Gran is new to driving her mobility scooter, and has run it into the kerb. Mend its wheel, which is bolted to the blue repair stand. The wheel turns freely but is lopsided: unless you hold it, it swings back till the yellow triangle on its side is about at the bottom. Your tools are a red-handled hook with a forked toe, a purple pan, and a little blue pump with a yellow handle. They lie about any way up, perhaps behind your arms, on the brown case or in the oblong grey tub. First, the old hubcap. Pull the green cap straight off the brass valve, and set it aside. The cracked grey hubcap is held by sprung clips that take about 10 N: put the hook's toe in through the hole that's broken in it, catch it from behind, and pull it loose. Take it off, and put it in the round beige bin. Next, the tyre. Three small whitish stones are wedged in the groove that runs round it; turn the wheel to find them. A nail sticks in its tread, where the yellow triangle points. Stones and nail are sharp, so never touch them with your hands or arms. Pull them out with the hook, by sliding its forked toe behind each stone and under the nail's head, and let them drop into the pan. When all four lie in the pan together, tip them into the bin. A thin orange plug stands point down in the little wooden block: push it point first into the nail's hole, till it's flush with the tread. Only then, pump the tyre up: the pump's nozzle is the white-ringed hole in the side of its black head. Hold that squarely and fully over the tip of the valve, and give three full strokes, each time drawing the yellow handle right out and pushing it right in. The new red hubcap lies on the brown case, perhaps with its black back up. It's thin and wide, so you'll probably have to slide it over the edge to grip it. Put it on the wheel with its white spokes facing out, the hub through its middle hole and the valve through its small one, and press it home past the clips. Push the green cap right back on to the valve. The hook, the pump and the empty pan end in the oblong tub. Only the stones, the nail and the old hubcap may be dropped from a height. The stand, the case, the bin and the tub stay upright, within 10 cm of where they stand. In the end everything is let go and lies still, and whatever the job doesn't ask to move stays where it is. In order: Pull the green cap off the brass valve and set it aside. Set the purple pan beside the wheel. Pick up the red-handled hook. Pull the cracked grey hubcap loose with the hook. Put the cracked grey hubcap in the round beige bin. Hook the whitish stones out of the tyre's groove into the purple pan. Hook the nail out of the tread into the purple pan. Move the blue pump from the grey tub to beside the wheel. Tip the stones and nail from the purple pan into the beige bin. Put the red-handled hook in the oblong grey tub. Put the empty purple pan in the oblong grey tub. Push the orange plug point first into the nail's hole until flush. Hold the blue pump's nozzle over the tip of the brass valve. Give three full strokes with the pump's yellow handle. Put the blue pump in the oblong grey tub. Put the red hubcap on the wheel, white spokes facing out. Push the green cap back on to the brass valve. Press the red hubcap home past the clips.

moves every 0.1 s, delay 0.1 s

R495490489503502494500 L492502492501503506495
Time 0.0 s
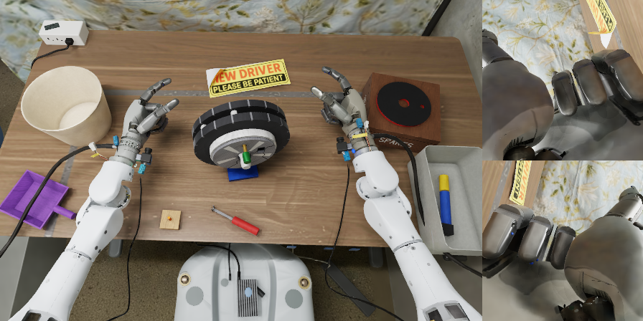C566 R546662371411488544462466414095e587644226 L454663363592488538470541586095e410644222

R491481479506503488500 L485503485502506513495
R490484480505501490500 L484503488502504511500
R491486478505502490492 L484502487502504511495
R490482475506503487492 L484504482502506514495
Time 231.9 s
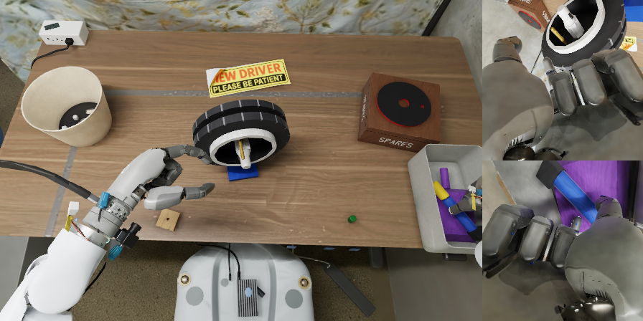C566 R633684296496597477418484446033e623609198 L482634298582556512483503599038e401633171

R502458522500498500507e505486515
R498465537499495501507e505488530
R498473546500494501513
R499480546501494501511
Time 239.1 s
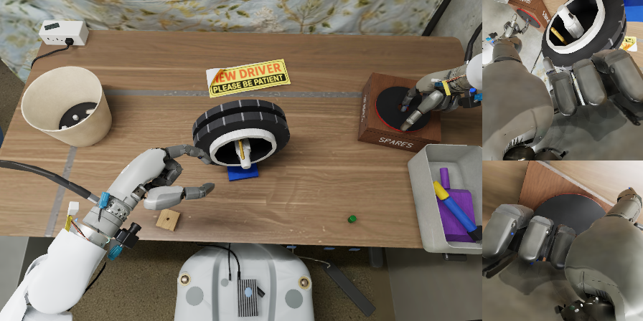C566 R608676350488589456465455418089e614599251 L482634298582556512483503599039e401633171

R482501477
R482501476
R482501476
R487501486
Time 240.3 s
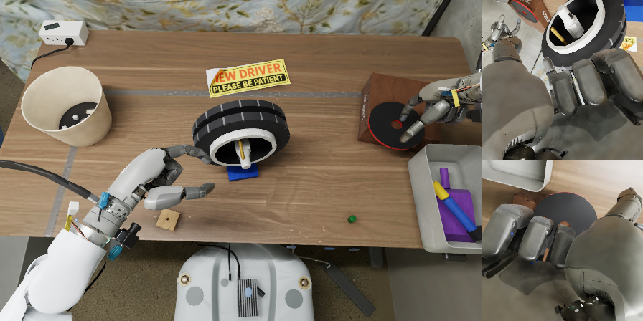C566 R599662337476588459462453421089e623593237 L482634298582556512483503599039e401633171

R493492504505514512494
R494491504505514512492
R494490503505514511495
R493489502505514511493
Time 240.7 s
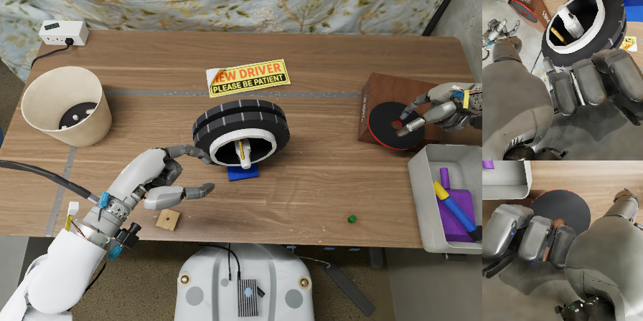C566 R596660338453584472454450427080e625592231 L482634298582556512483503599039e401633171

R493489501505514511494e502505484
R494489500504515510493e501508483
R490491499504515512495
R490491498503515512493
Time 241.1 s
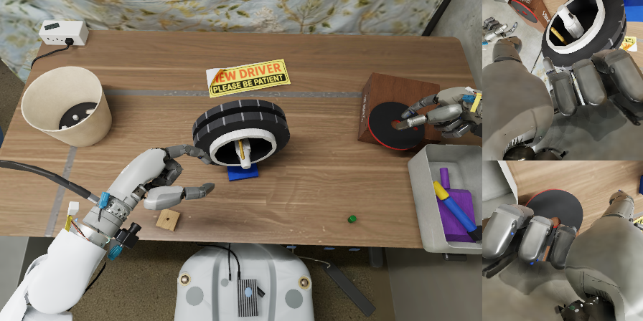C566 R593656338435575489447445435069e626593225 L482634298582556512483503599039e401633171

R494491497503515510495
R494490496503515510493e496531483
R493491495503515511495e492544485
R489491496503516513493
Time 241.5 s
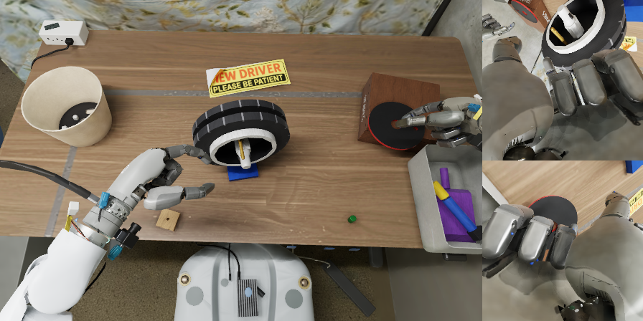C566 R591654336425566506442438447058e625600219 L482634298582556512483503599039e401633171

R491491497503516512494
R493490497504516512493
R493491497504517512495
R495493497503517512493e485530490
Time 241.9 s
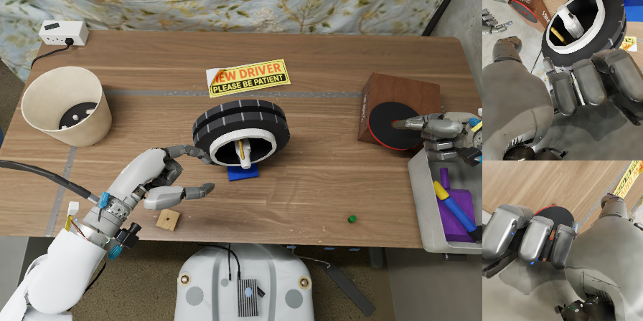C566 R589653334420554526440431460047e619616214 L482634298582556512483503599039e401633171

R496493497503516512495e490519487
R504497497502517511495
R504500497501518511500
R503502497501518511495e481525487
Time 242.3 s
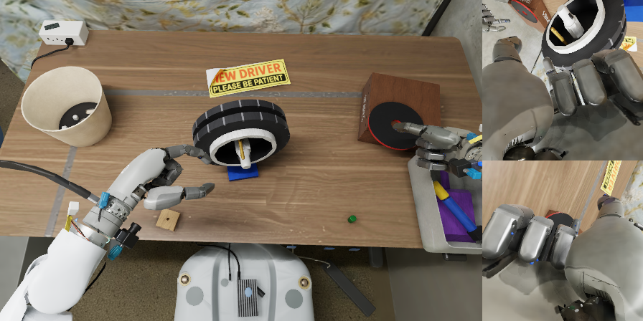C566 R588653332421540545444422472038e613627210 L482634298582556512483503599039e401633171

R504502497501517511500e484519483
R506506496501517511500
R506508496500518510500
R506510495500518511500e493507476
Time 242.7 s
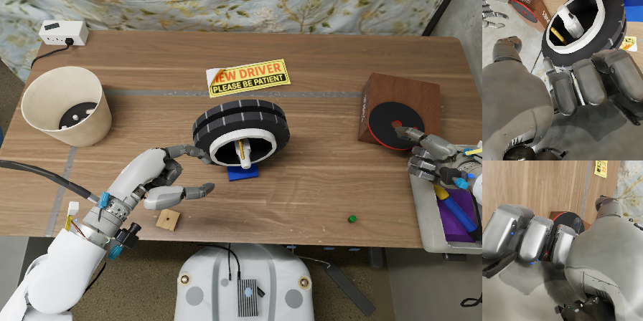C566 R589656330429530564451414485034e608633203 L482634298582556512483503599039e401633171

R506511496500517511500e505493471
R509517493498517510500
R508519493497517509500
R509520493497517509500e524467480
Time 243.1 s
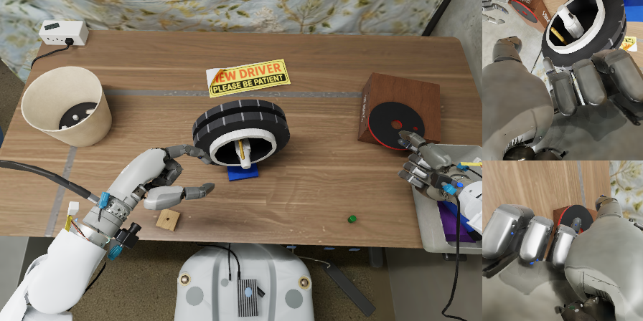C566 R592660330441520578462408495034e608632195 L482634298582556512483503599039e401633171

R509523493497516508500
R510524493496516509500
R510523495497516510500e514478500
R512522496497516508500
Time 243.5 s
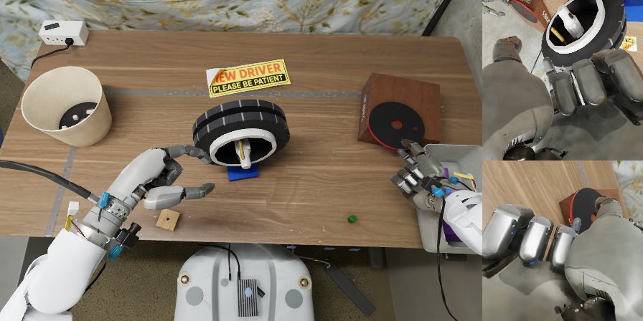C566 R596669328462515591478403507034e616622191 L482634298582556512483503599039e401633171

R512525496496517508500
R511522498497516509500e506492510
R510517500498513507500
R509513501499510505500
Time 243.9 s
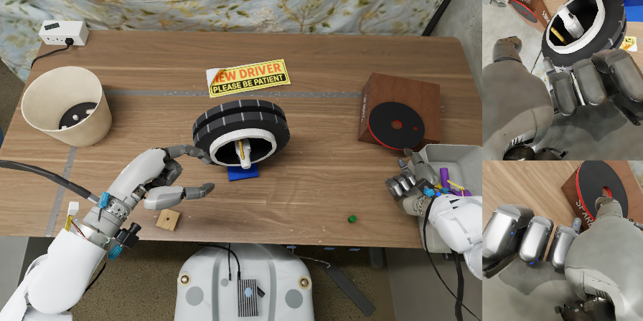C566 R601678326480517597491402515034e619618193 L482634298582556512483503599039e401633171

R505505502500506503500e505492508
R503502505500504502500e509486513
R503501508500503501500
R502502509
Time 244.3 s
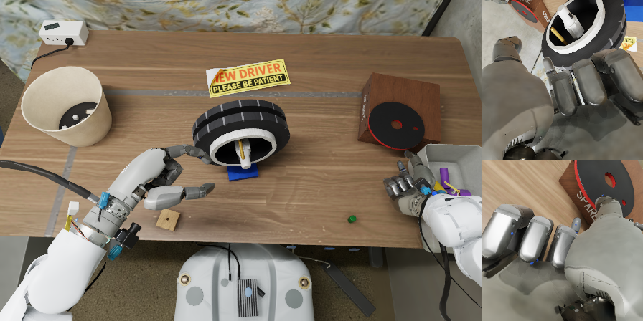C566 R602682327486517597496401517034e620616197 L482634298582556512483503599039e401633171

R502500510500502501500e506489515
R502499509500503501500e508485517
R504498509
R502500508500502501500
